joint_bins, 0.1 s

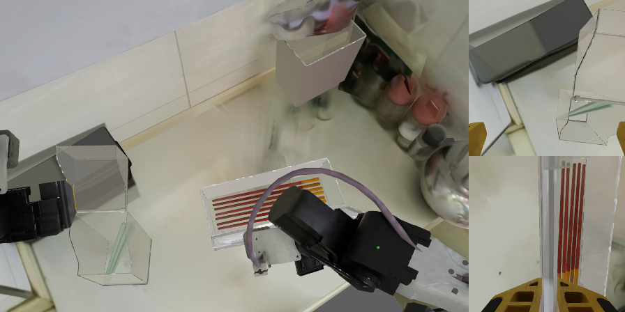R joints 48 69 55 -52 10 -50, 206 -123 142, 39 19 -90, 91 5 41, 5. L joints -16 76 97 -85 -7 -13, 266 255 301, 46 0 -89, -2 -100 -1, 94. Camera 56 -1 806, 42 -7 -91, -17 -99 0

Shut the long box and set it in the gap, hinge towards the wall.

125 133 137 122 125 131 0 128 128 128 128 128 128 255
